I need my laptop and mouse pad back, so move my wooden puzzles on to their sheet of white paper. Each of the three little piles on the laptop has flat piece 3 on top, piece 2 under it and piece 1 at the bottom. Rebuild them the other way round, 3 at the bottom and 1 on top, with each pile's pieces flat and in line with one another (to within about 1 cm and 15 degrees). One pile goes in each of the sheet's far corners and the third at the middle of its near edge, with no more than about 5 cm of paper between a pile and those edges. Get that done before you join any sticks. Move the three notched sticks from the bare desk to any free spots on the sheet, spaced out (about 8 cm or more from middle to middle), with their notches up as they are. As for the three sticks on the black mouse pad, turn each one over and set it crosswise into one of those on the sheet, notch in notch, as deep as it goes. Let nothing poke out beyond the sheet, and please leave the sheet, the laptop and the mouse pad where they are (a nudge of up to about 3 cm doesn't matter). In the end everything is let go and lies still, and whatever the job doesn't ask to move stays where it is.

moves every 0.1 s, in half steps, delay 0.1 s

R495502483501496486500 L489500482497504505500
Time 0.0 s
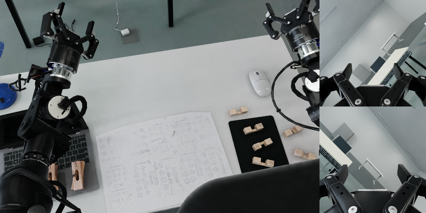C563 R583646417471481594567426506088e606645295 L446646398516481597436424496089e437640274

R491504465501494474500 L481502464496506511500
R491520435505488446500 L450510425489512526500
R485534413507480424500 L437520396482518537500
R491552411505480415500 L414526379480518547469
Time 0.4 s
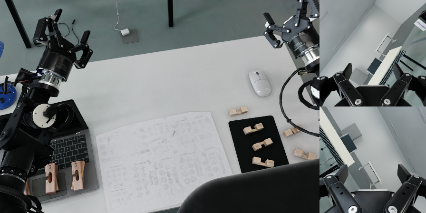C563 R578648408459488590543410508088e616643290 L444646388527489596445416506089e426638264

R494558415505480413500 L416532377478522551469
R491570421505478411500 L420538380477524553478
R492576427507478412500 L421540382477524555495
R491588431507478414500 L423550385477524555500
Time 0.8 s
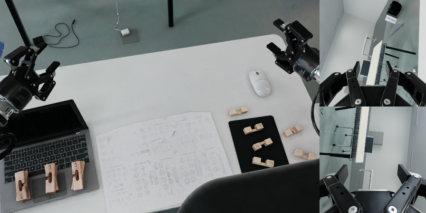C563 R575661391446515583480402505088e629634281 L430654364543516589480405526059e409627246

R491596433505478415500 L424552389477526556500
R490604439506480420500 L430562392475526556500
R489604445507480422500 L431560396477526556500
R487614451504480429500 L436568400477528556500
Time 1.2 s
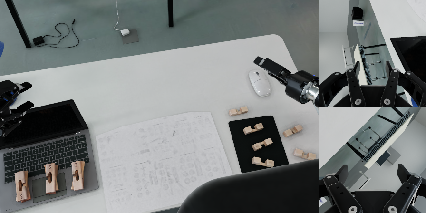C563 R573683378453544576426433493088e632628279 L417666341547549573526413542059e404616236

R484614458505482436500 L440572404477528556500
R483620462503484444500 L447582410475526554500
R478620465502484449500 L452590411475526552500
R485622475503486456500 L457598418476528548500
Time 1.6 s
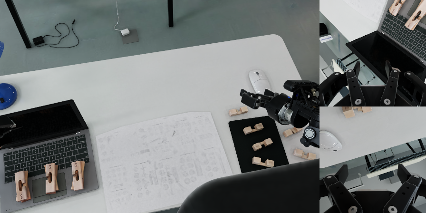C563 R572707369469561573405474481088e628633283 L405683322533578553566440545059e403611231

R484620478502488462500 L460604423476526546500
R489592484501494474500 L469610433479524545500e500506508
R489564485499496485500 L478618438480524541500e503516517
R495532495499498494500 L482612458484522538500
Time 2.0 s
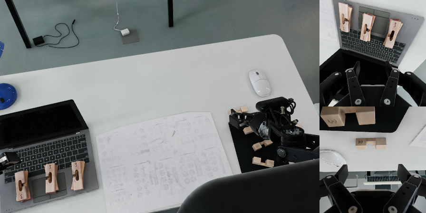C563 R571727366480566572403498474088e619643287 L396705306511593535589475538059e403613231

R498512498 L489618465485520534500
R500502498 L500598469486514520500
L504570480492508511500
L501532494497504505500
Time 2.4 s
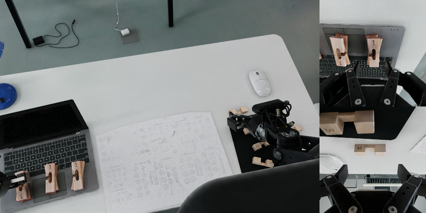C563 R570730366480566572404500474088e617644288 L393725300494596526596498528059e404620236

L503514495
hold
hold
hold
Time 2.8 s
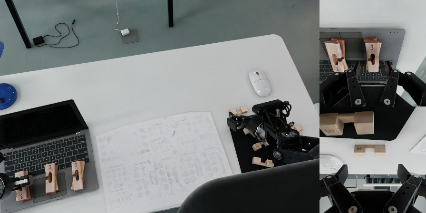C563 R570730365480566572404500474088e618645288 L393727299493597525596500527059e405623237

hold
L500506500
L500512500
L502510500
L502512498500498500500
L500514498
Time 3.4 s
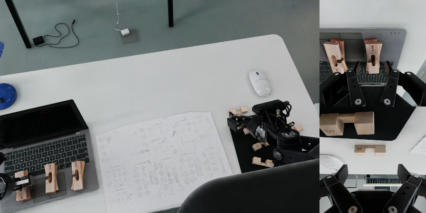C563 R570730365480566572404500474088e618645288 L393729299493597525596500527059e405624237

L501514496
L500514498
L500516498500498500500
L500514498
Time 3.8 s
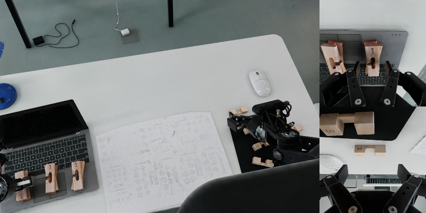C563 R570730365480566572404500474088e618645288 L393731299493597525596500528059e406625238

L501514496
L500516498500496500500
L500514498
L502514498
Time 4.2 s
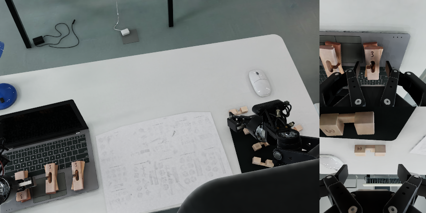C563 R570730365480566572404500474088e618645288 L393734299492597525596500530059e406627239

L500514500
L500512498
L500508498
L500508498
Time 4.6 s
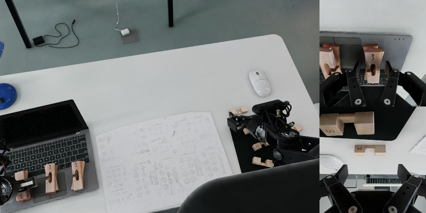C563 R570730365480566572404500474088e618645288 L393736299492597525595500530059e407629239

L500508498
L500508498
L500506498
L500506498
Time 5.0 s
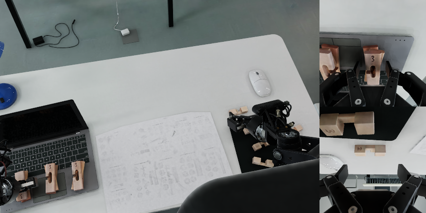C563 R570730365480566572404500474088e618645288 L393737299492597525595500530059e407630240

L500508498
L500508498
L500508498
L500508498
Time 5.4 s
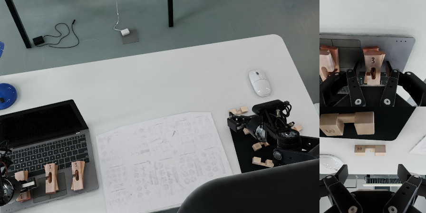C563 R570730365480566572404500474088e618645288 L393738299492597525595500530059e408630240

L500508498
L500500500
hold
L500498500
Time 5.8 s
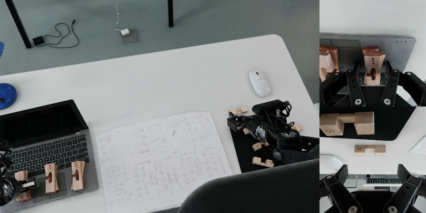C563 R570730365480566572404500474088e618645288 L393739299493597525595500530059e408631240

L502498498
hold
hold
hold
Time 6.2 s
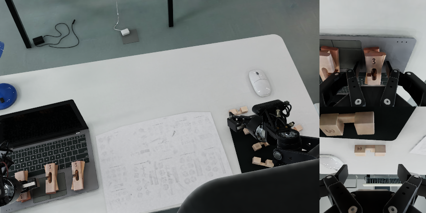C563 R570730365480566572404500474088e618645288 L393739299492597525595500530059e408630240

hold
L496492501
L494488501
L495490503500498500471
L499496504500498498471
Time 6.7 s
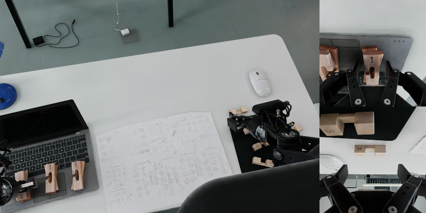C563 R570730365480566572404500474088e618645288 L392737299492597524595500530055e407630240

L502498502500500500481
L500498502500500500495
L502498502500510500500
L500498502500520500500
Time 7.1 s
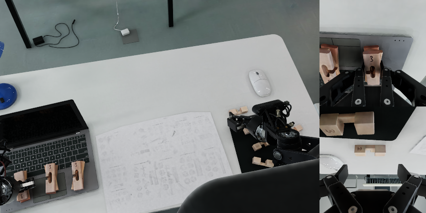C563 R570730365480566572404500474088e618645288 L393737299493597525596499528031e407629240

L498500500500524500500
L496500501500524500500
L496500501500516500484
L498500502500510502484
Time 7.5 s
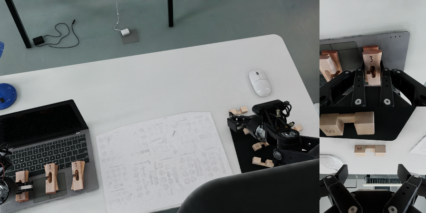C563 R570730365480566572404500474088e618645288 L392737299497597525599499514031e407629241

L500500502500506500485
L502500502500502500486
L500482500502502500486
L504466501
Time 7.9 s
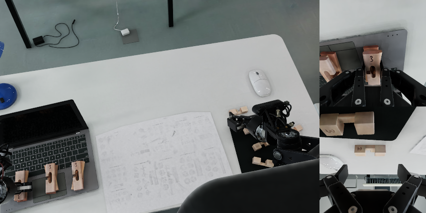C563 R570730365480566572404500474088e618645288 L392737299498597525599499510030e407628241

L535448501500518502490
L571440500500536502490
L606446499502544498490
L613456496502542500490
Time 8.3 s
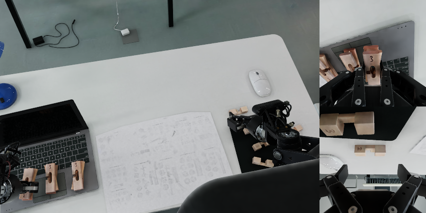C563 R570730365480566572404500474088e618645288 L403727299502597525600500493030e405621238

L627468495500542500490
L631476498500542500490
L633484498500542500490
L637488499500542498490
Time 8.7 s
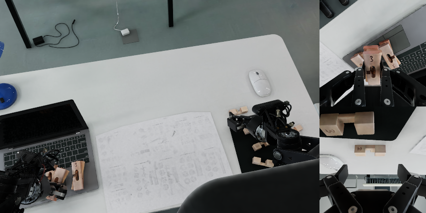C563 R570730365480566572404500474088e618645288 L428721298508597524593501465030e404618239

L641494498500542498490
L641496498500542498490
L644502496500542498490
L643504498500542498490
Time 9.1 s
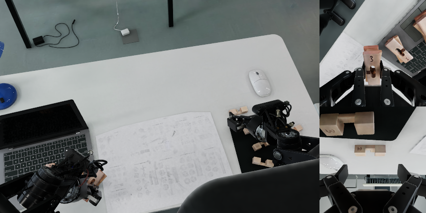C563 R570730365480566572404500474088e618645288 L454721297515597520580501440030e408623247

L646508496501544496490e553528590
L646512496501544496490e568520597
L642514506502544498490
L640520503502546498490
